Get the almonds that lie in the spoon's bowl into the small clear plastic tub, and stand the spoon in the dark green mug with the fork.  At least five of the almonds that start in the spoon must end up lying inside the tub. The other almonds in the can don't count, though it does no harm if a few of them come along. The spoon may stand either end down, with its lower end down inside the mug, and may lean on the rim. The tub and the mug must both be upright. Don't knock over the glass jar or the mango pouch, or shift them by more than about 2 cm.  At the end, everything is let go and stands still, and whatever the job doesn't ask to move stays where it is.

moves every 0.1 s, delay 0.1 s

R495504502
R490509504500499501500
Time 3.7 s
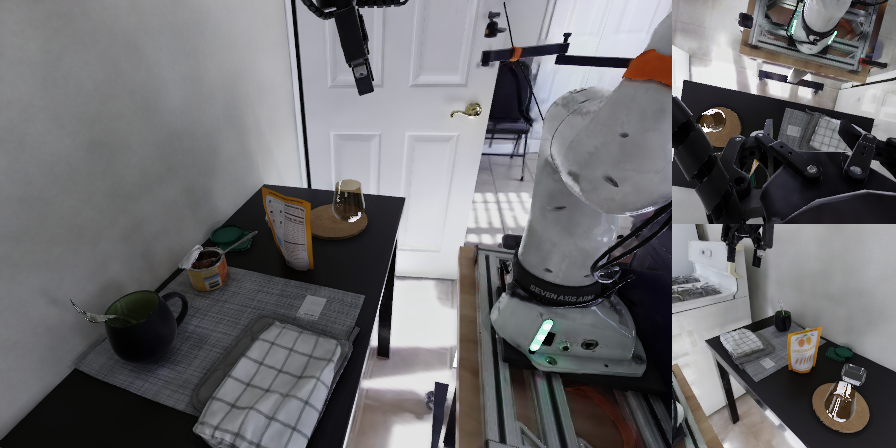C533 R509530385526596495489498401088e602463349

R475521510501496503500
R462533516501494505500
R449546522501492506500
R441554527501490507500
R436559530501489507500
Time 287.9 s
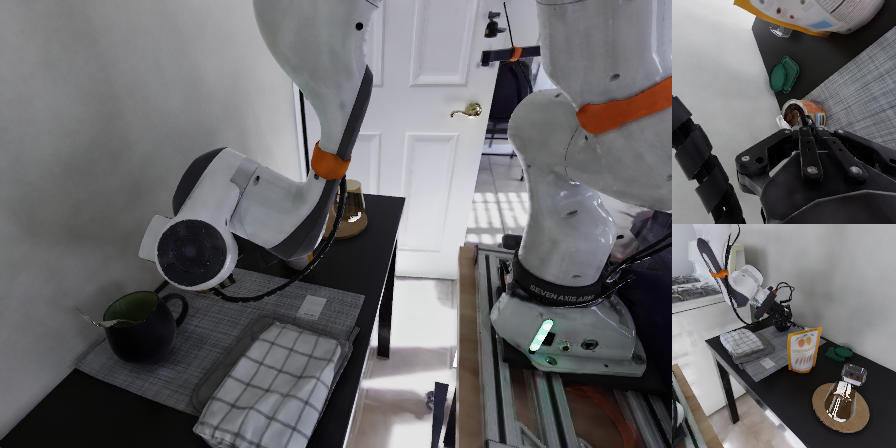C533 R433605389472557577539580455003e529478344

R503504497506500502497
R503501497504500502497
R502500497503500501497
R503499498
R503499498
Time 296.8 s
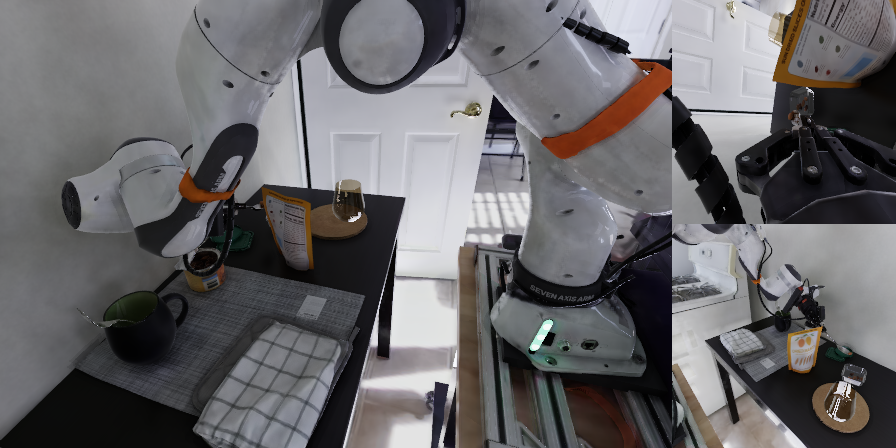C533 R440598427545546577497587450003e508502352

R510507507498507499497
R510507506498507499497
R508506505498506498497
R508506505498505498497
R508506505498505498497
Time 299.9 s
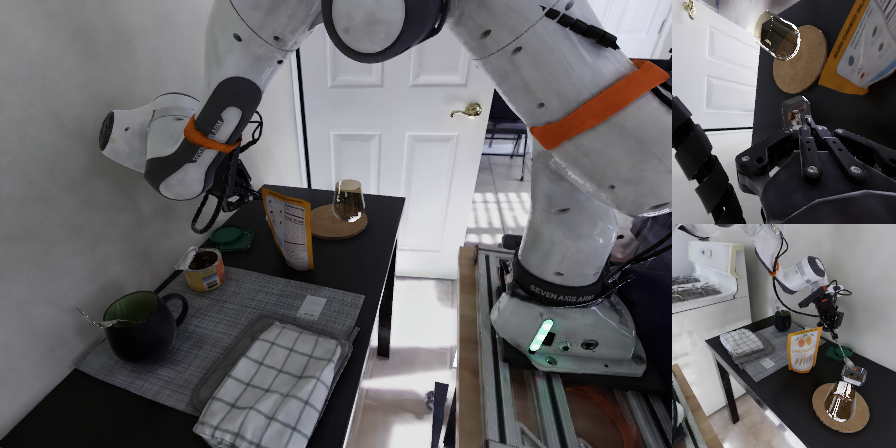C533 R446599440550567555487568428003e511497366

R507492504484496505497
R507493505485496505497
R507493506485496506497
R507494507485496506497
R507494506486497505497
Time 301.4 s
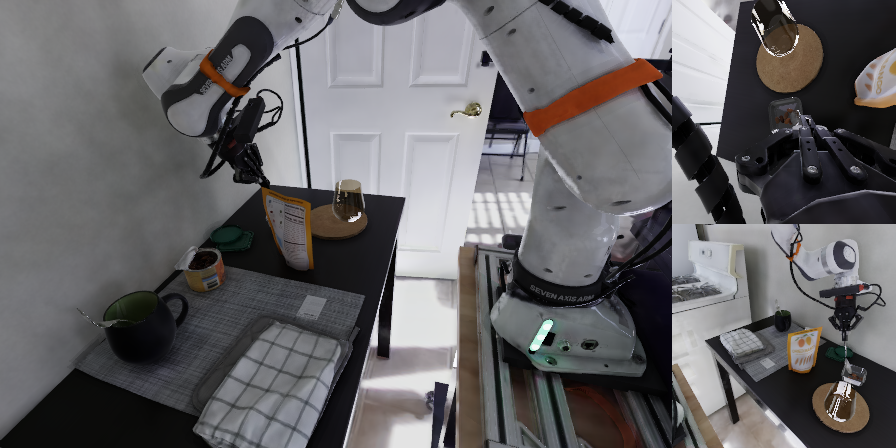C533 R450596449542587526488534407003e519491379

R501498496
R501498497
R502498498
R502498498
R503499498
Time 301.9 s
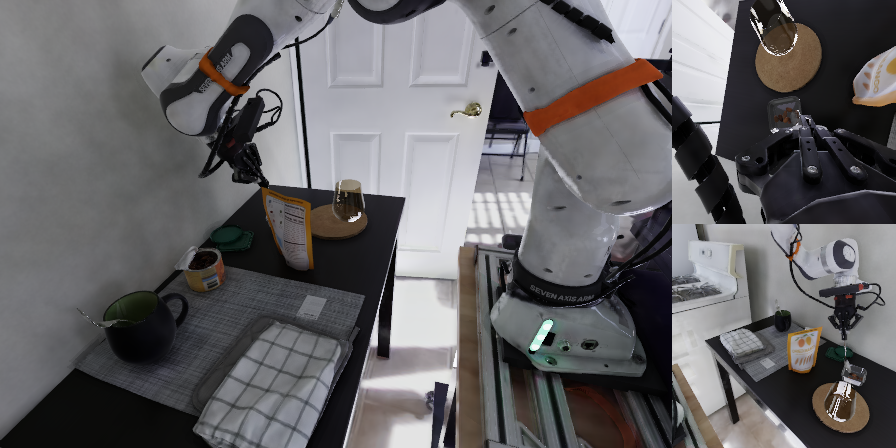C533 R449595449541587526487533407003e519491379

R503501498
R502501499
hold
hold
hold
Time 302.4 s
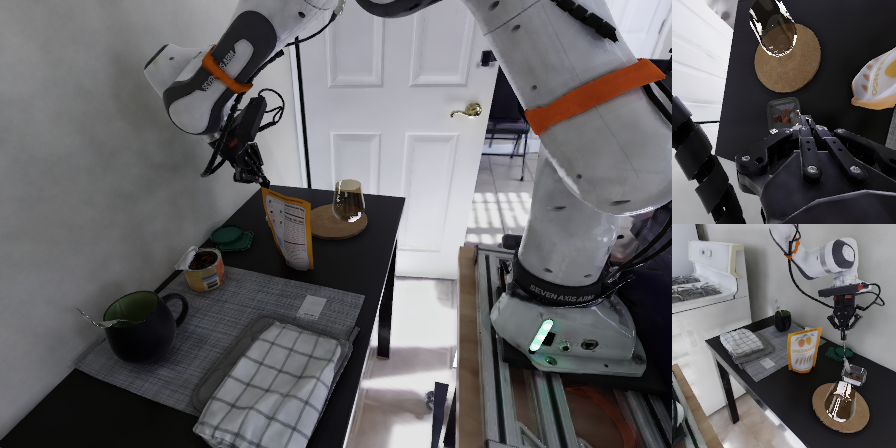C533 R450595448541588525488533406003e520490378

hold
R499498499502500500497
R498495497503500499497
R497488492507500498497
R497481488511500497497
R494475482516498496497
R493470477519495495497
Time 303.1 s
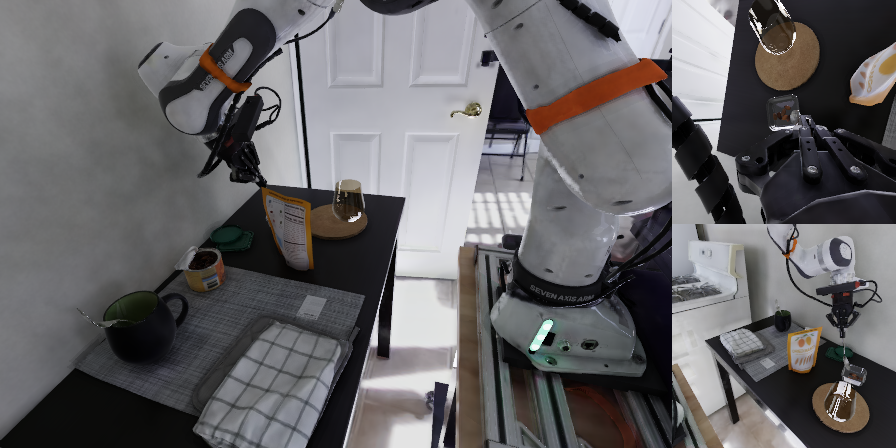C533 R448593446540587529489536408003e521489376

R492471474520491495497
R491473473520488495497
R492478470518486496497
R492482467517485498497
R495487477513489499497
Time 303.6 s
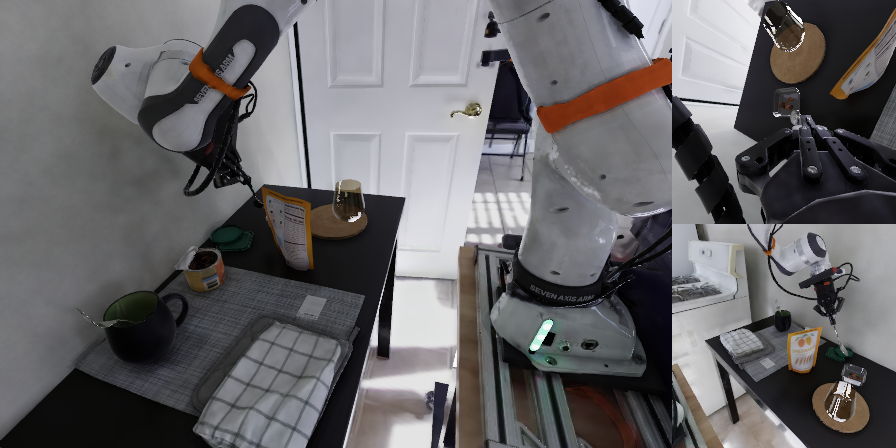C533 R442585433537578551504553416003e522484367

R494490476511489500497
R493491474510487501497
R492492476510488502497
R492493469510487502497
R491493464509487502497
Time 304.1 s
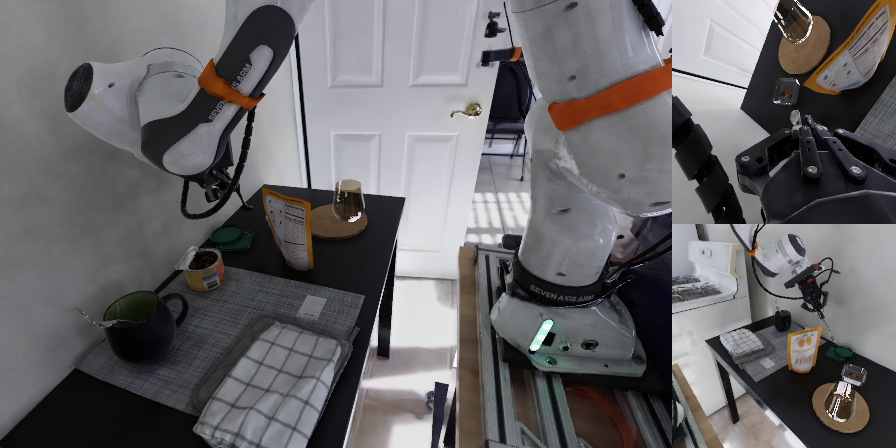C533 R438584420527572565519562424003e525480359

R492493466508488502497
R493493464508488503497
R493494464508488503497
R494494471507490503497
R495495468506490503497
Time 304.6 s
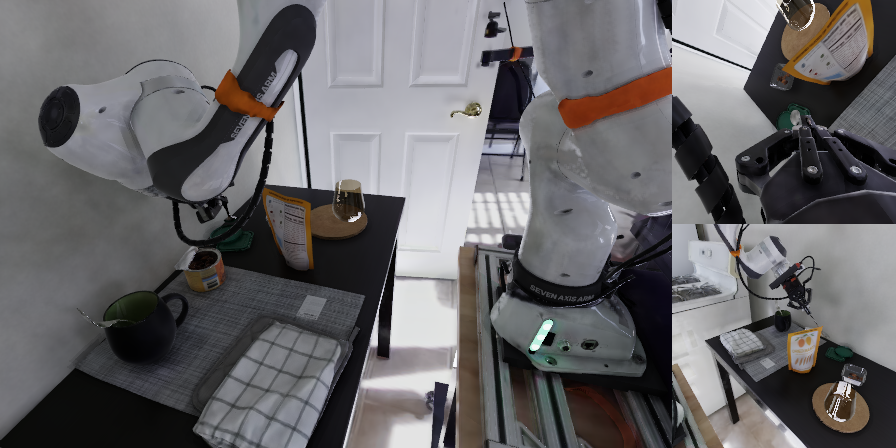C533 R436584405516568571530566431003e529477354

R495496466505489503497
R495495472505491503497
R495495469505491503497
R494496466505490503497
R494496472504491503497
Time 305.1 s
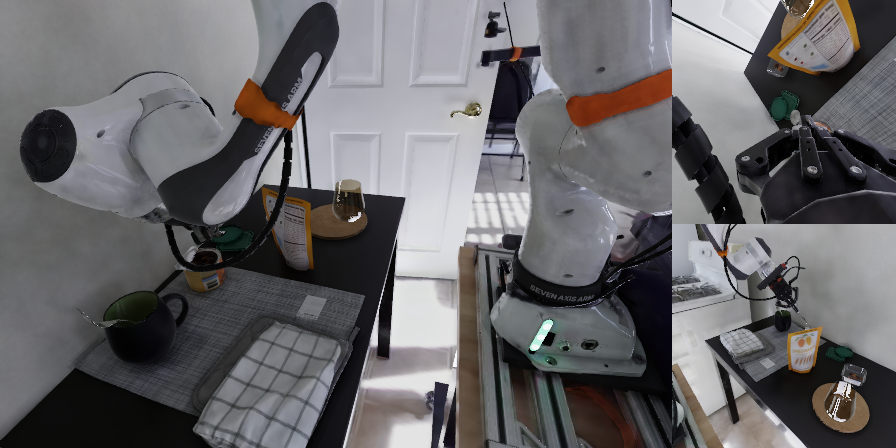C533 R435585391506567574538567436003e531475350

R494499473504491503497
R495500477504492503497
R495501482504493503497
R495504488504495503497
R495506493503496504497
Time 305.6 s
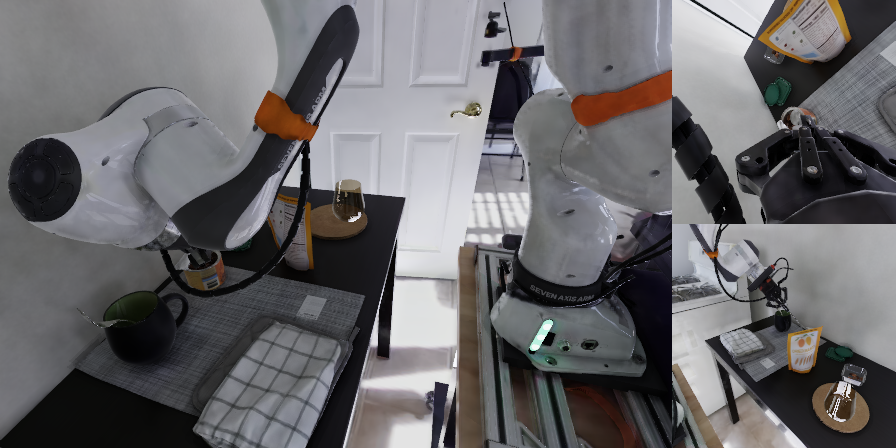C533 R435587378497566575545568442003e533474347

R495507497503497504497
R495506500503498503497
R494505500504498503497
R493503501504499503497
R492504501503499503497
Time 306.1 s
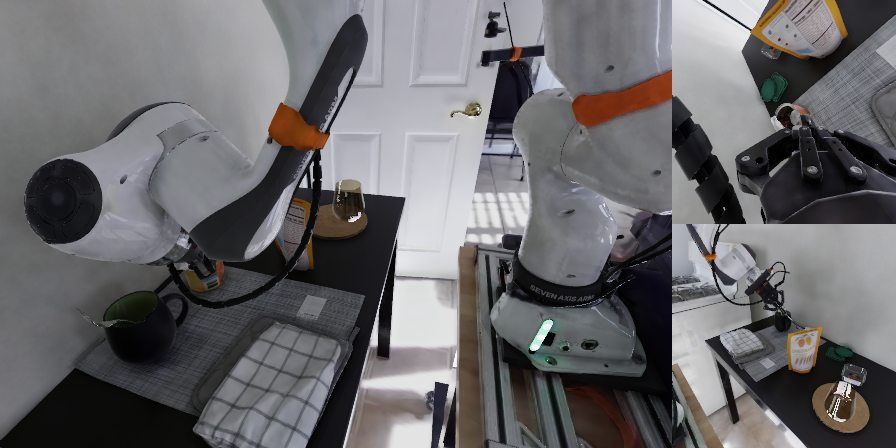C533 R436591377495566575546568443003e533474347

R491505501503499503497
R491506502503498503497
R491505502504499503497
R491503503504499503497
R490502503504500503497
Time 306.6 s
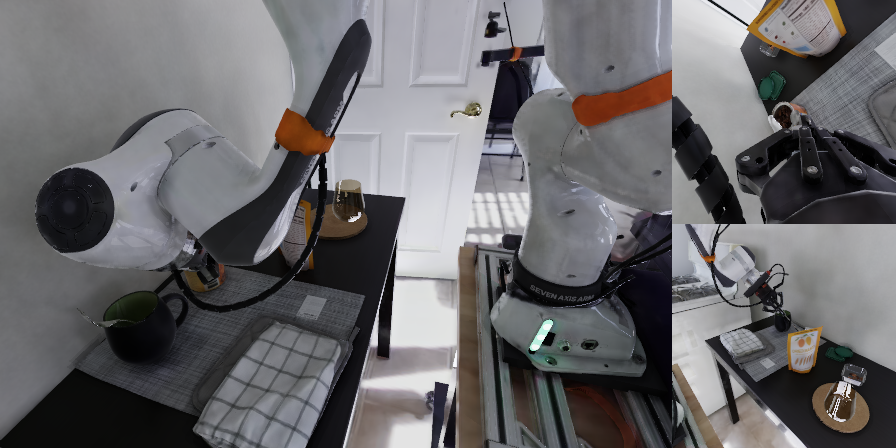C533 R437592376493566575547568444003e533474347

R489501503503500503497
R489500503503500503497
R489500503503500503497
R490500503503500502497
R491500502
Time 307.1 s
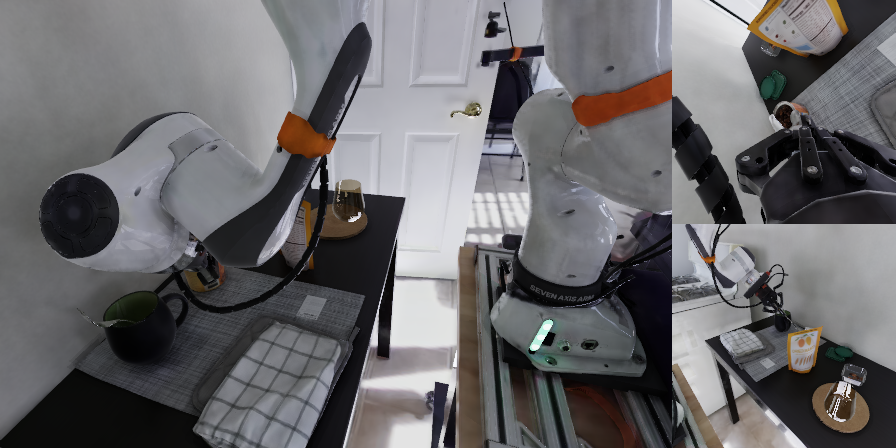C533 R436593376492565576546570445003e532475346

R493500502
R495499502
R498498502
R500498502
R502498501
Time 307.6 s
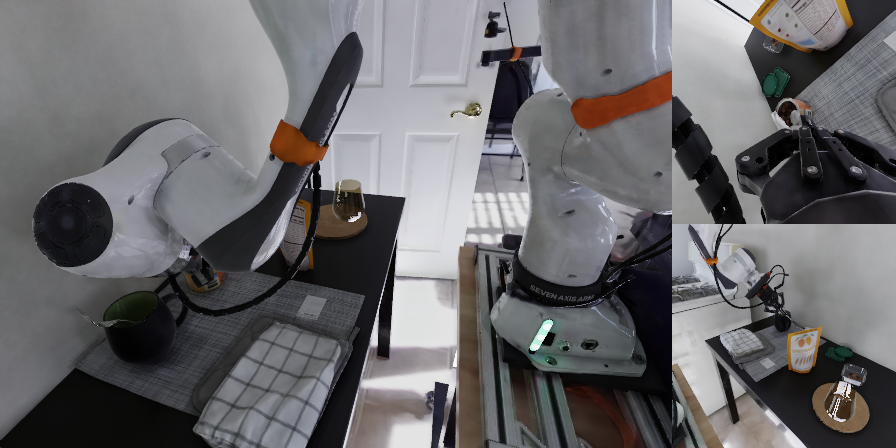C533 R433593376491564576545571446003e531476346

R503498501
R503498500
R502499500
R502499500
hold
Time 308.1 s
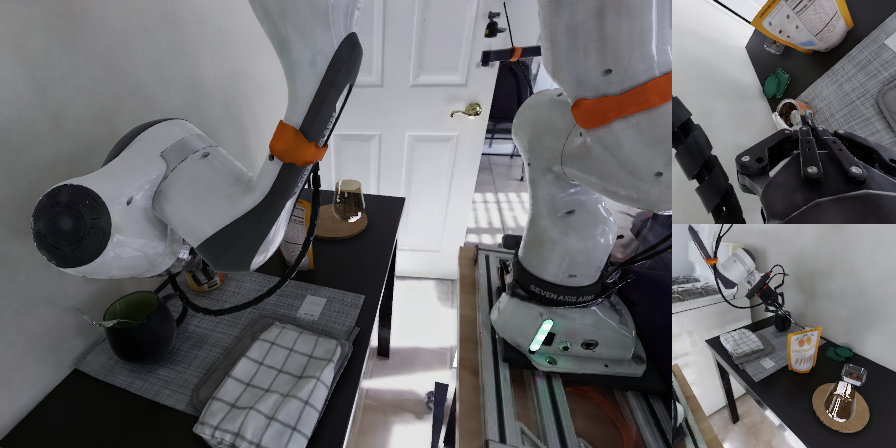C533 R434593377491564577545571446003e531476346

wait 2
R512498507499495498497
R523497513498490497497
R524497517496486496497
R521496518494483497497
R516494518493481497497
R513493517493480497497
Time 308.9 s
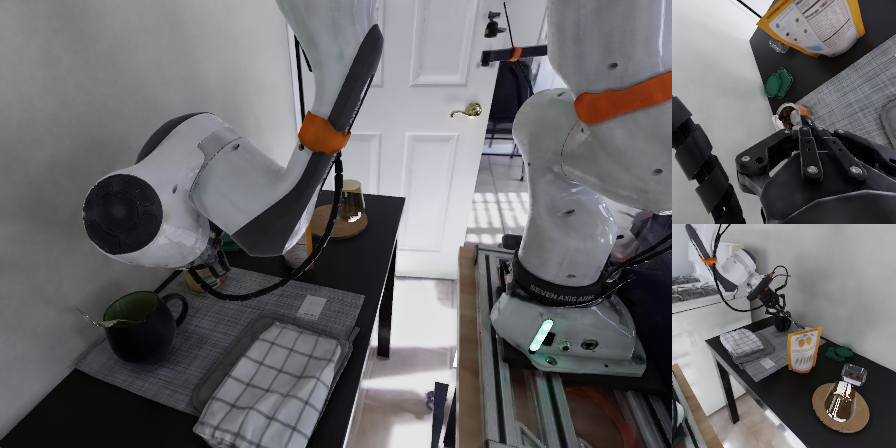C533 R437593381484564575553570452003e536473348

R511494516493480496497
R509494515493480495497
R508494514494481494497
R506495513494482495497
R505495510495484496497
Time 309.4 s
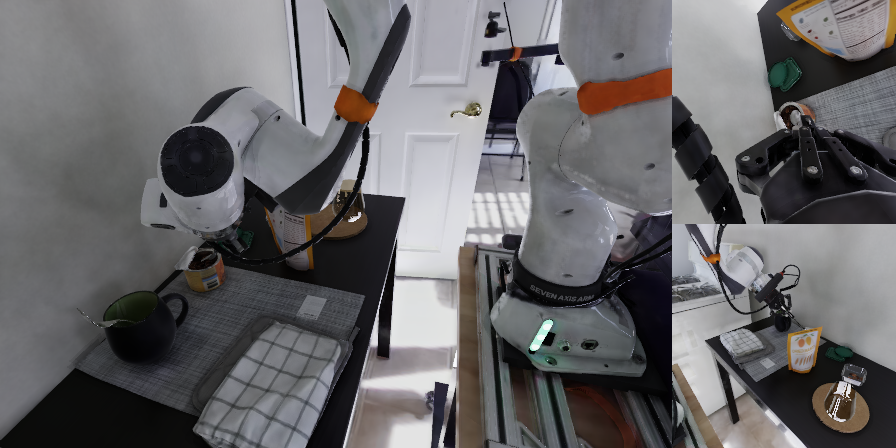C533 R438592388472569567566565461003e543468354

R505496508496486496497
R504497506496487496497
R503497505496487496497
R503497505496488496497
R503497503497491498497
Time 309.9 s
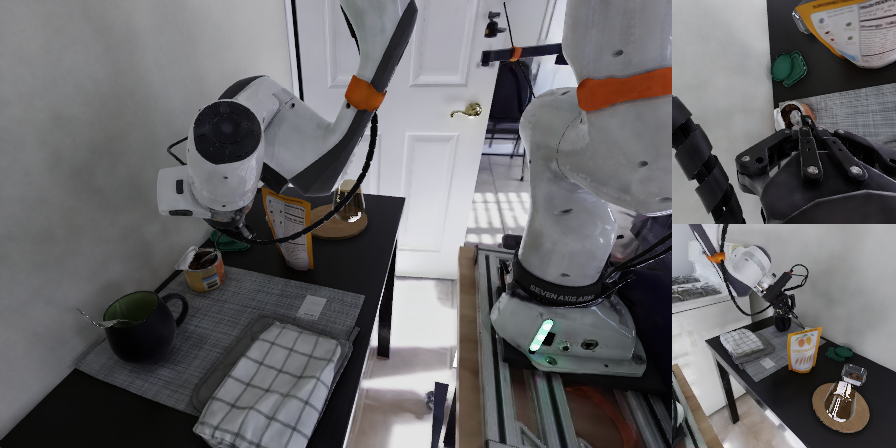C533 R438592392466573560574560469003e546467357

R503497500497494499497
R503497497497495499497
R503497497498496499497
R504496498498497499497
R504496498498497500497
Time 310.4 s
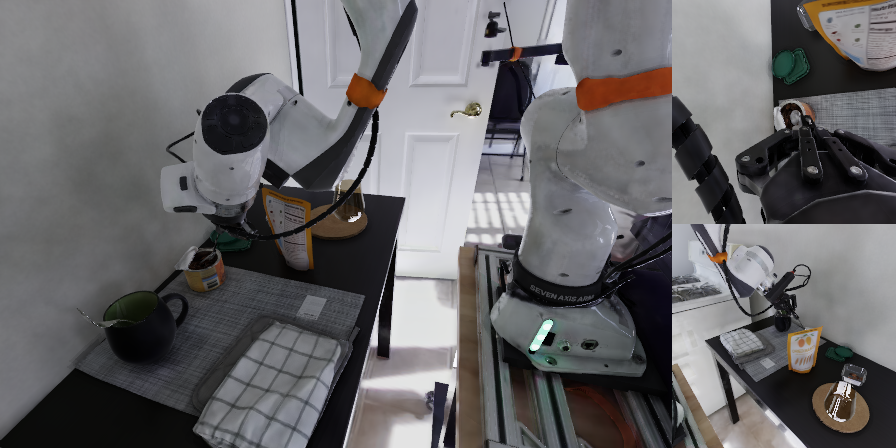C533 R437592393464574557576559472003e546467358

R504496498498498500497
R504497499
R504497500
R502499499
hold
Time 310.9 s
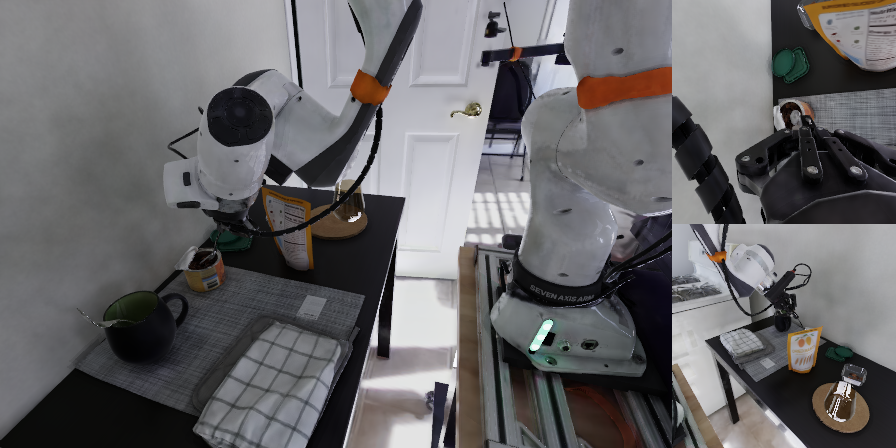C533 R438591393463575556576558472003e548466358

hold
hold
hold
hold
hold
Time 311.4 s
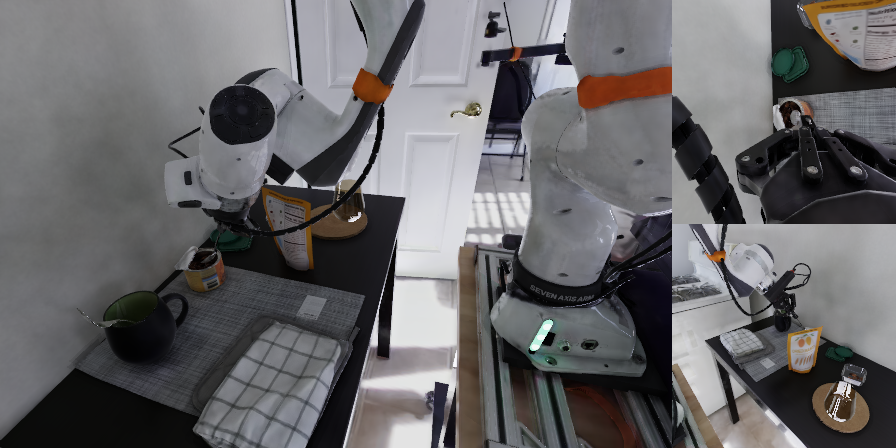C533 R438591392463575555577558473003e548466359

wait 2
R498499507498497498497
R497497513496495497497
R496496516493493495497
R495496518492492494497
R493495517491491494497
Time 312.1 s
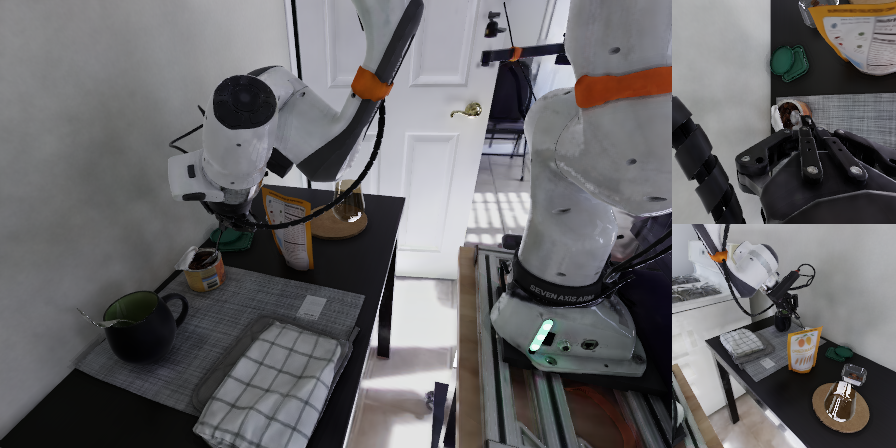C533 R438591395463578550580554474003e548466360

R491495515491491494497
R489494514492491494497
R487494513493491494497
R485495512493491494497
R484497511493491494497
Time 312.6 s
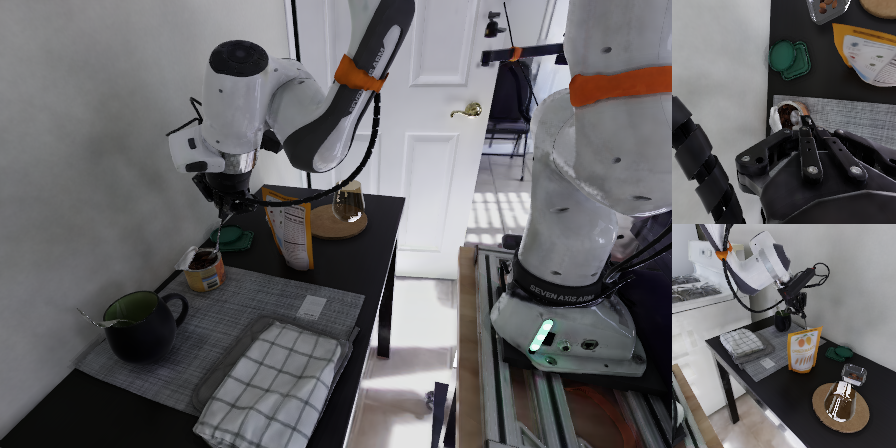C533 R436589401466586538587544478003e549466363

R484500510493492494497
R484503510494493495497
R484505510495494495497
R484506510495494494497
R484506509495494494497
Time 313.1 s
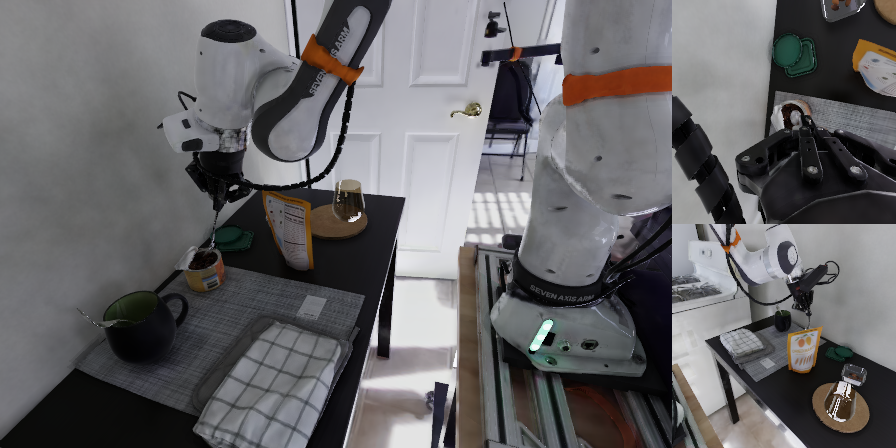C533 R433586406468590528591538483003e548466365

R484506508496495494497
R487506505497496495497
R489508504496497494497
R490510504495496494497
R492511503496497494497
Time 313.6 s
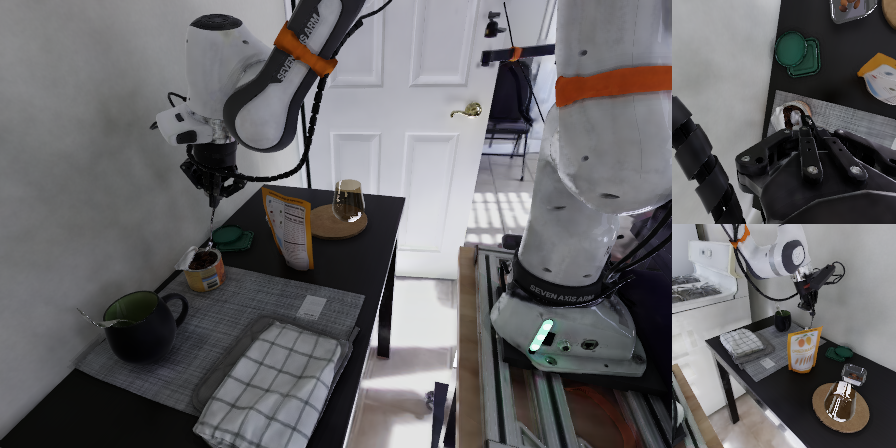C533 R430586408471593522594532488003e545468367

R493512502496498495497
R493512500497499496497
R493511498497499496497
R494509498497499497497
R495508497497499497497
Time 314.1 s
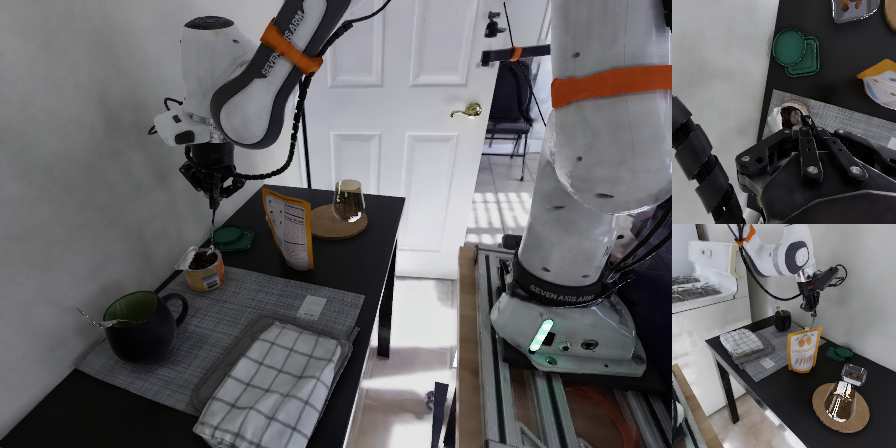C533 R429588410475595520595528490003e543469369

R496507498498500498497
R496506498
R496506498
R496506498
R496506498
R496505498
R496504498
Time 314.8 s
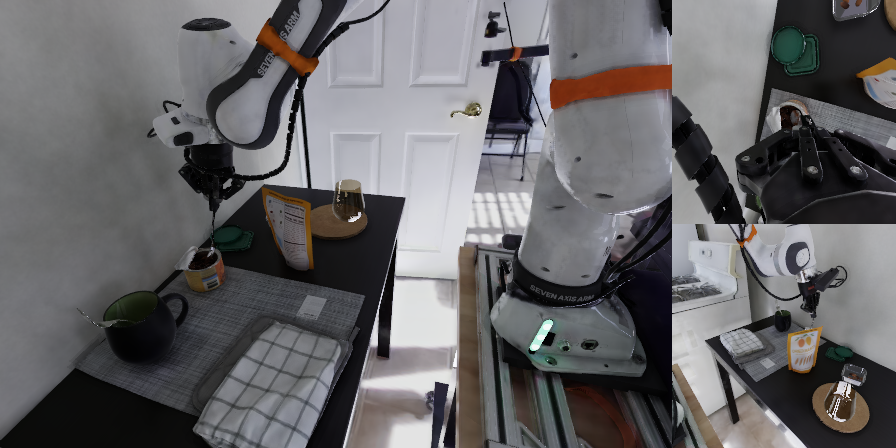C533 R429589409476595519596526490003e542470369

R497502499
hold
hold
hold
R501499499
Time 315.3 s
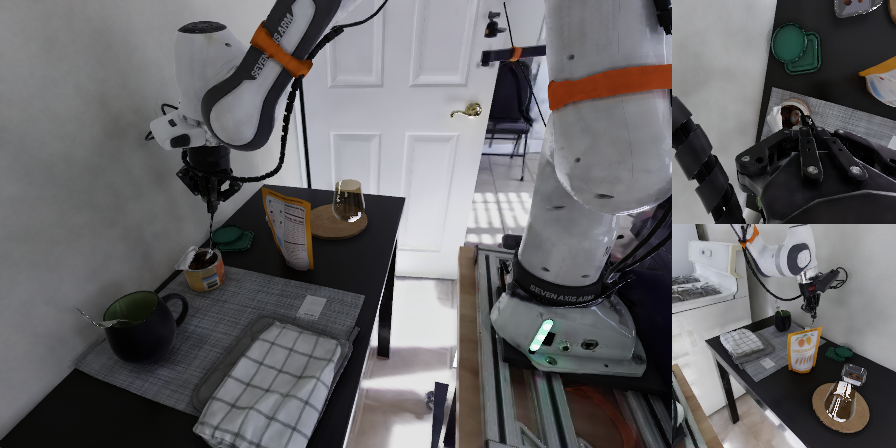C533 R428590409476596518596526489003e541471370

hold
R502499500
R502499501
R502499501
R502499501
R502499501
R502499501
R502499500
hold
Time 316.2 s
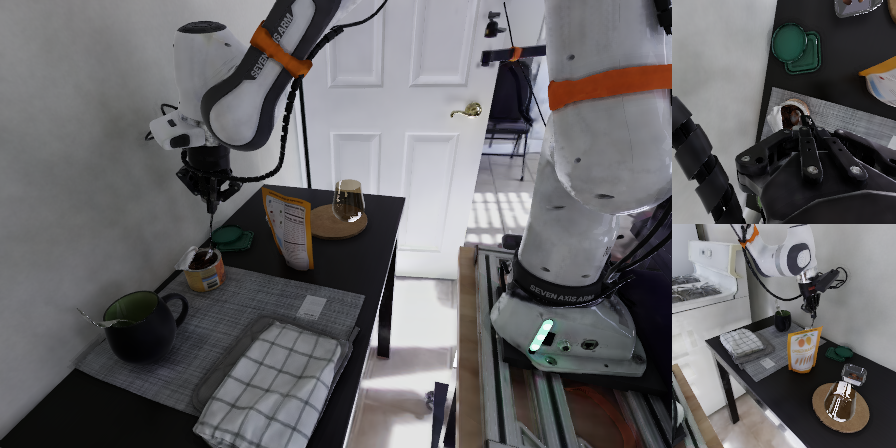C533 R428590409476596518596526489003e541471370

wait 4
R505503499499500501497
R508507498
R508507498499501501497
R505506499499501503497
R503506500499501505497
R503507500499502506497
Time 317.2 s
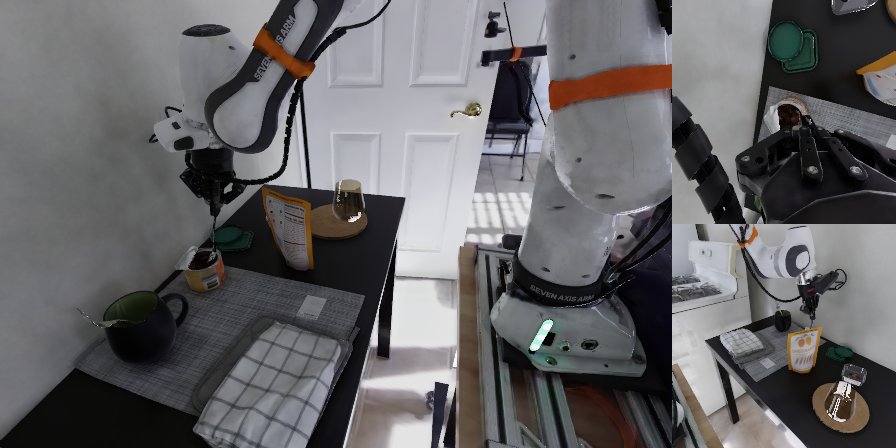C533 R430592409476596517596526488003e541470370

R502508501498502507497
R502509501498502507497
R502509501498502507497
R500508501499501507497
R499507502499501507497
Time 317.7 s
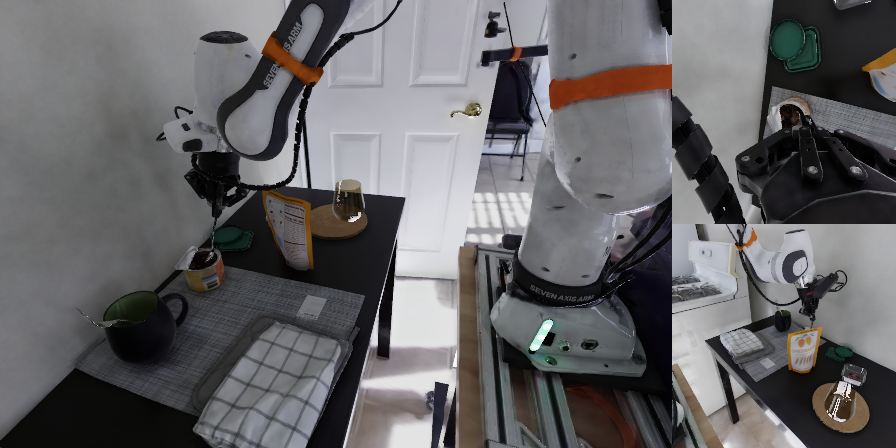C533 R430593409470594516594532485003e542470370

R496503502499501506497
R494499502500500505497
R494499502500500504497
R495499501500500503497
R496500501
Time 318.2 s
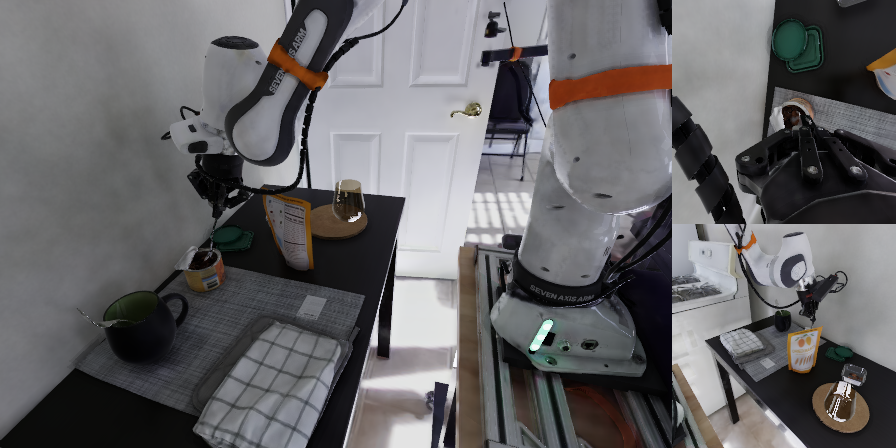C533 R430593409466593516592536484003e542470370

R496500501
R496500501
R496500501
R497501500
R498502499
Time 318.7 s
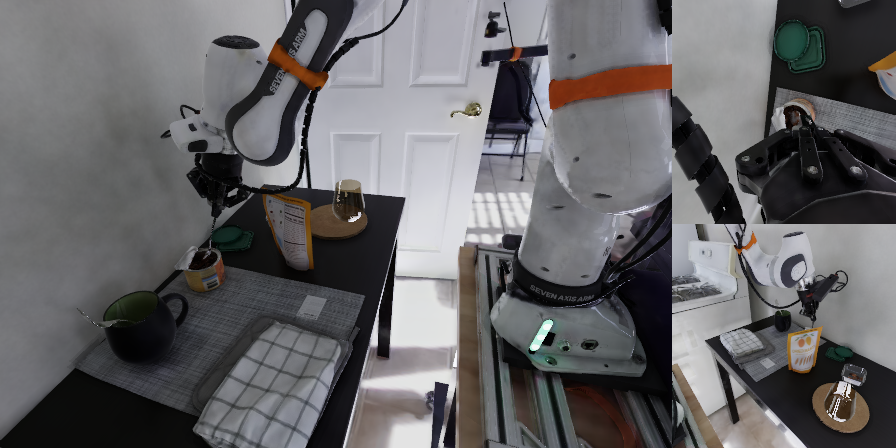C533 R429593410465592516591537484003e542470370

R498503499
R499503499
R499502500
R499502500
R499502500
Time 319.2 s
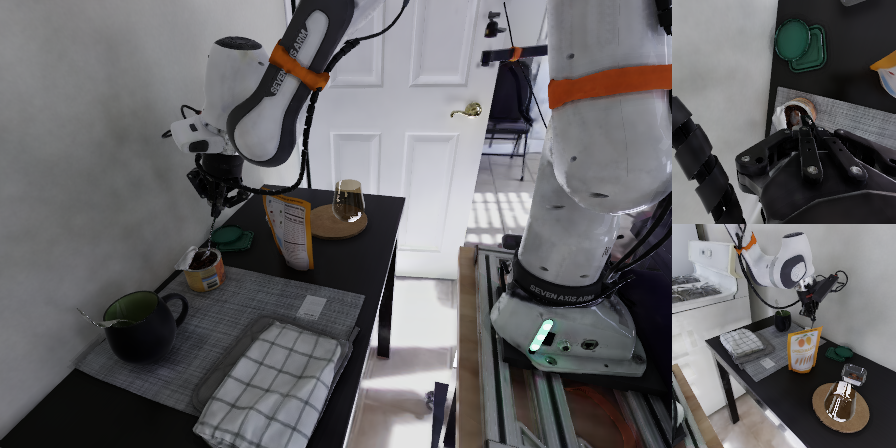C533 R429593409464592516591538484003e542470371

R499501500
R499501501
hold
hold
hold
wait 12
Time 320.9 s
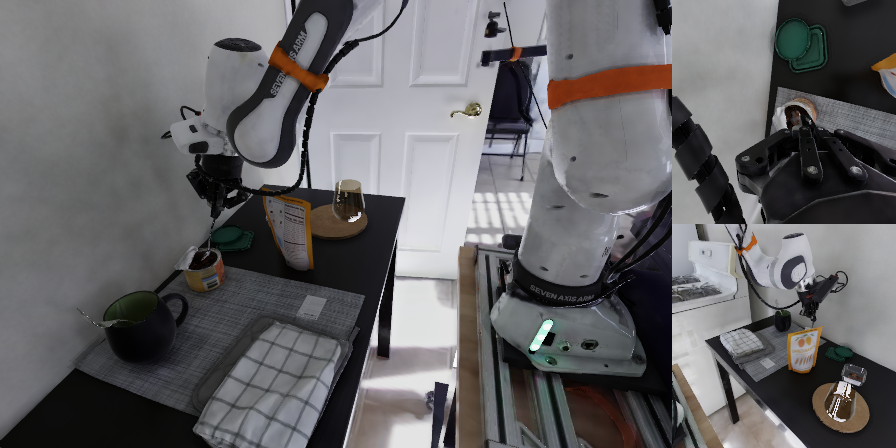C533 R429594410464592516591538485003e542470371

hold
R511508495500500501497
R521516492501500502497
R524517491
R525517491502501504497
R525517490502501505497
R528521488503501505497
R529523488503501504497
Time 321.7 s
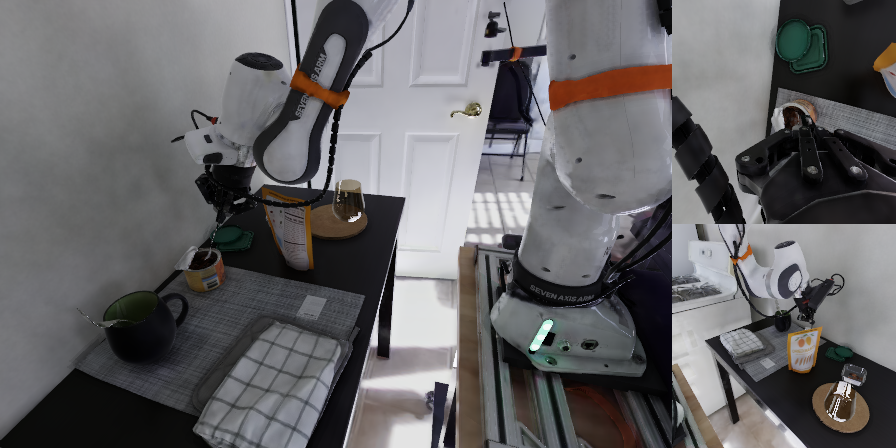C533 R431596409457588519588546486003e541471370

R527522489
R521516490503501503497
R517511492504501505496
R509504493504500506496
R501495495502500505497
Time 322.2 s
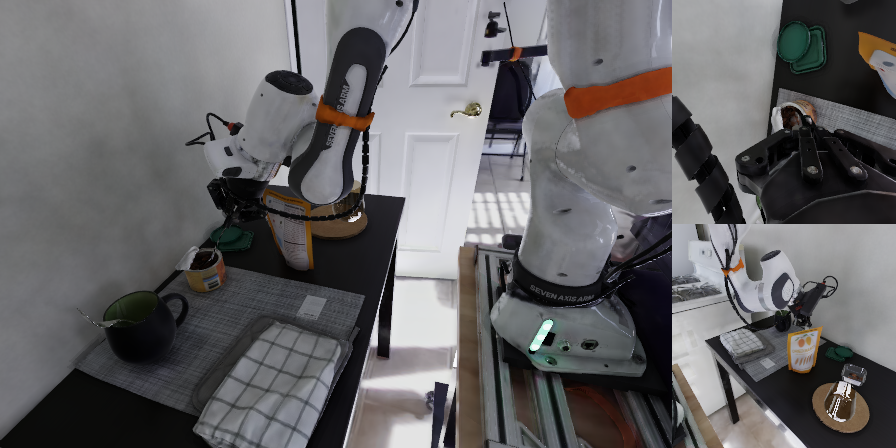C533 R435598407449582524583555488003e538471363

R500495497501501503497
R500495499
R501495500
R502497500
R502497500
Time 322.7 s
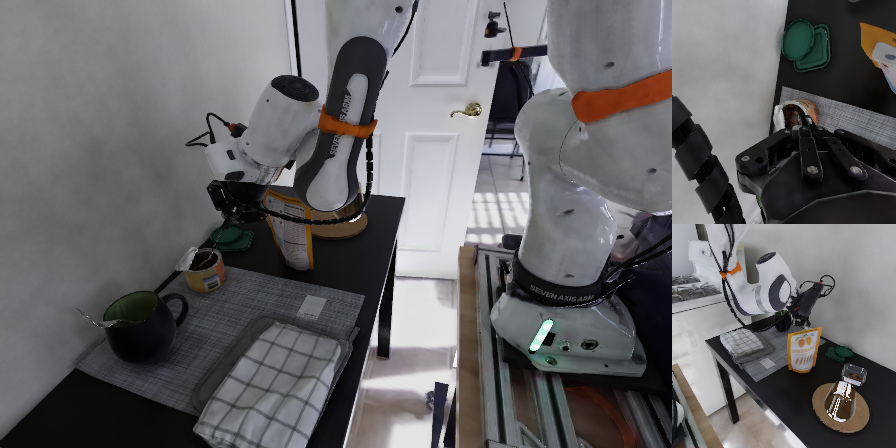C533 R435598406446581525582557490003e537472360

R502497500
R503498500
R503499499
R503500500
R502499500
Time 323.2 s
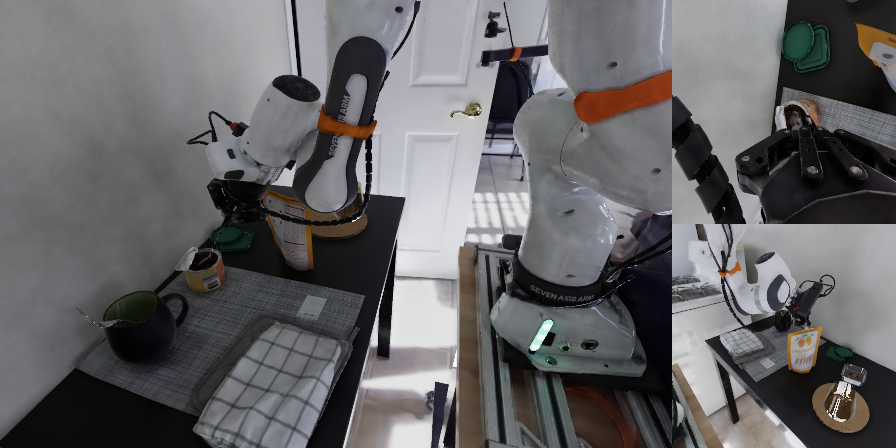C533 R435597406446580525581558488003e537472359

hold
hold
hold
hold
R504500498
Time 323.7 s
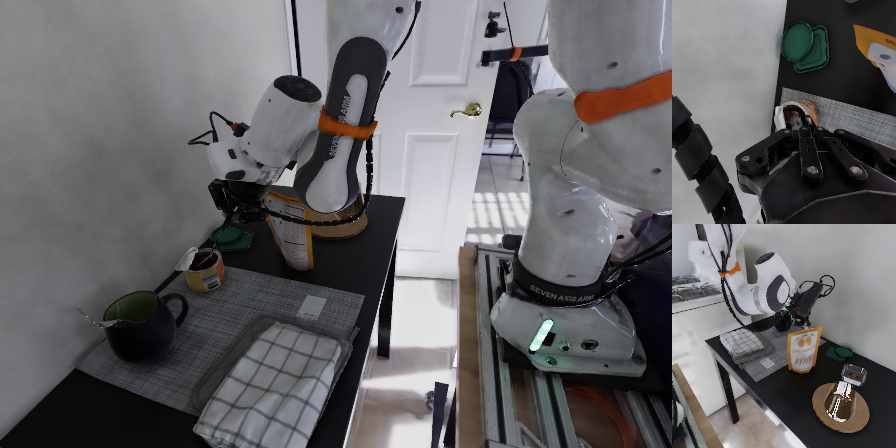C533 R435597406446580525581558488003e537471358

R507501497501500499497
R509502496502500499497
R510503496503500498497
R509504494504502499497
R509505494505504499497
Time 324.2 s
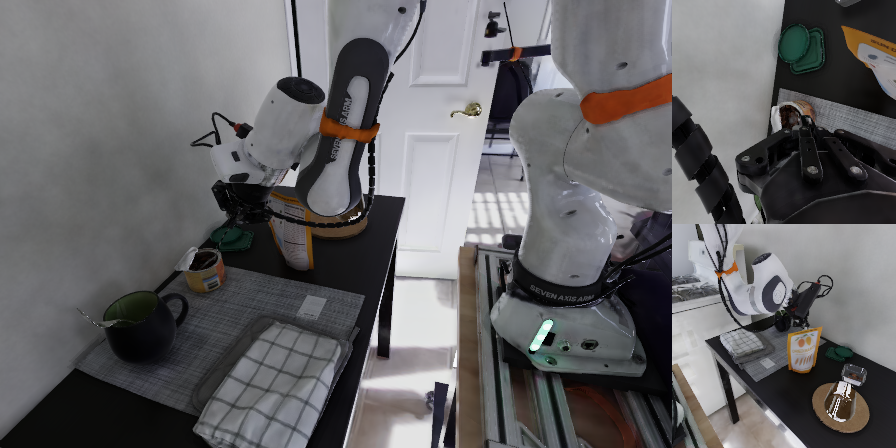C533 R438597406447580527581557489003e537471355

R505504493506505500497
R503504493506505500497
R501502494507505501497
R500501496508505501497
R499499497508505501497
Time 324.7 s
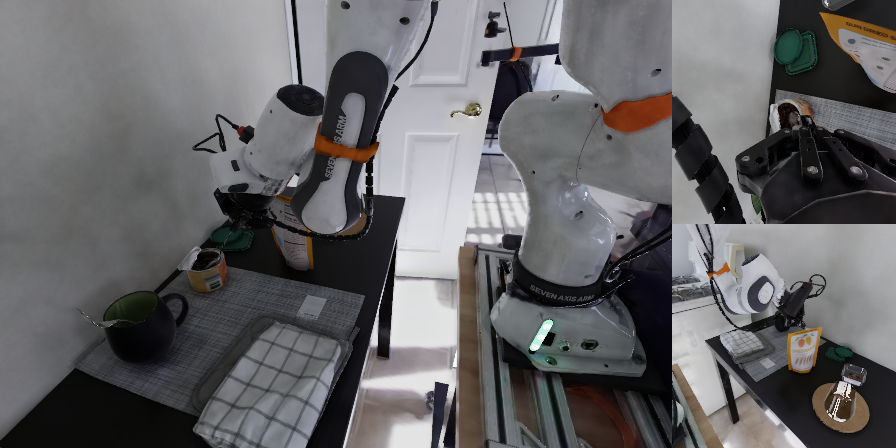C533 R440597402449578535580558487003e537473343

R498498496508506501497
R496498496508506502497
R495498495508507502497
R494499494507508502497
R493500493507509502497
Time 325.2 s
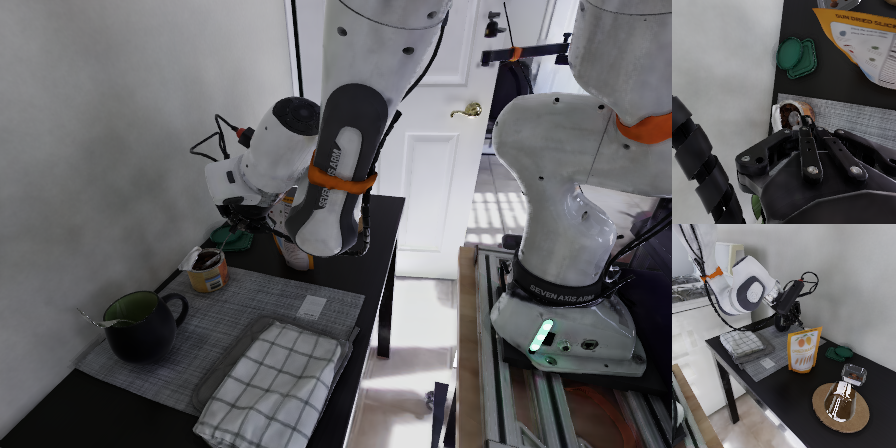C533 R441596399450574545578561487003e537478326

R492500492507509502497
R490499492507509502497
R488498492507510502497
R486498493506509502497
R487498495505508502497
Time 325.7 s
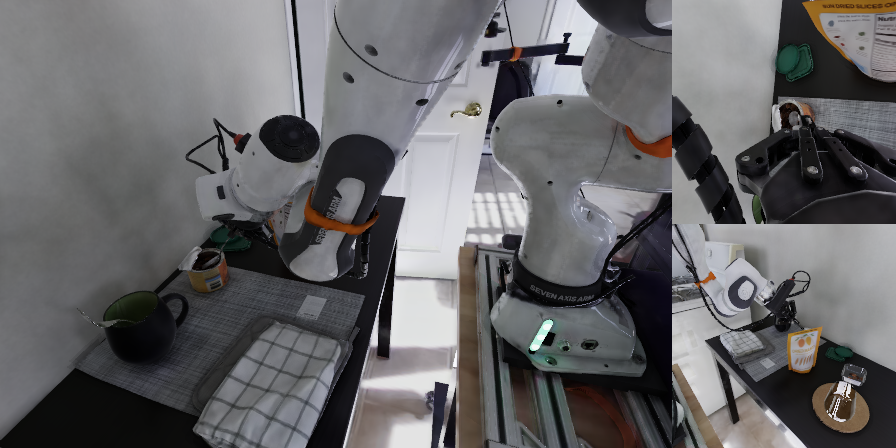C533 R441596395453570553577562485003e538485313

R488499496504507502497
R490500496503508502497
R491500495502508502497
R493501495501507502497
R494501495500505501497
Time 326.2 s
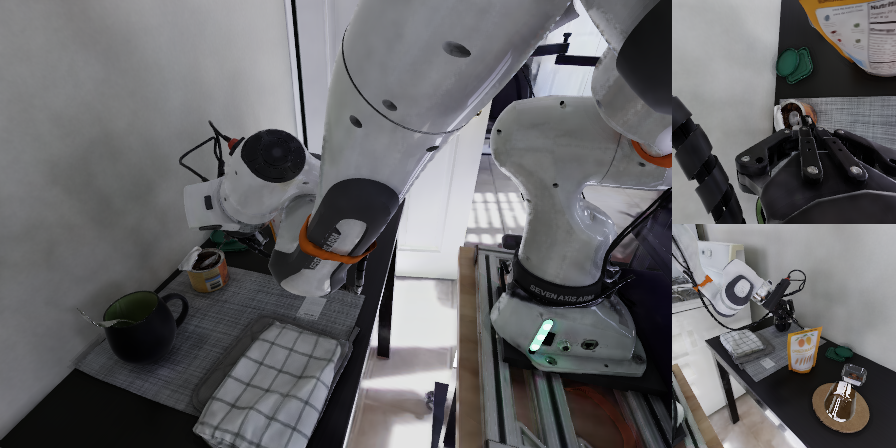C533 R440596393456568559575564482003e540491304

R495501498499504501497
R494501499499503501497
R494501500499503501497
R494501499499503501497
R494502498499503501497
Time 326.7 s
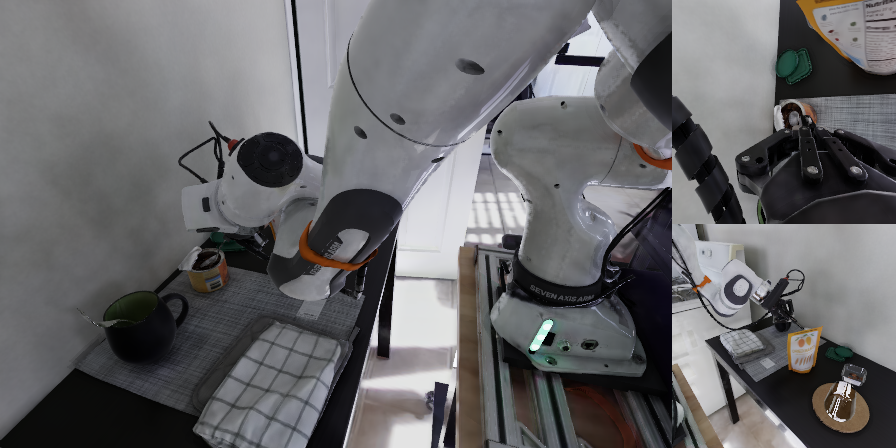C533 R440596392457567560574564481003e541493301

R494501499
R495501499
R496501500
R498501501
hold
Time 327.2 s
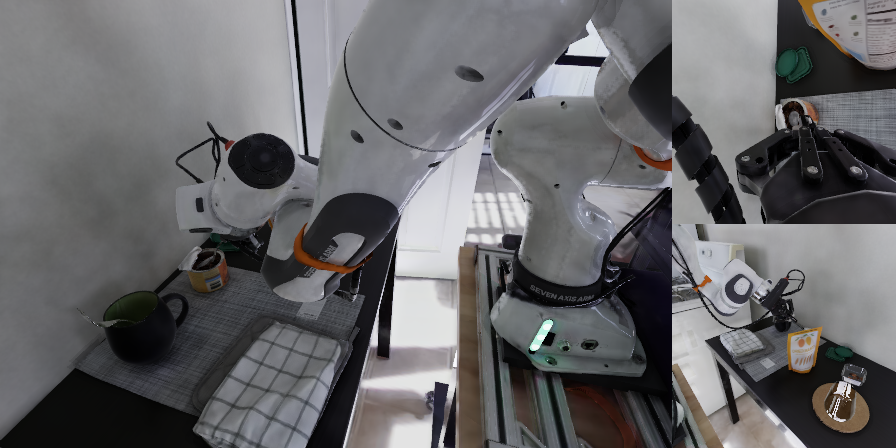C533 R438596392458568560573565478003e541493301

hold
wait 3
R500499499498499499497
R501497498497499498497
R501495497497499498497
R501492497496499497497
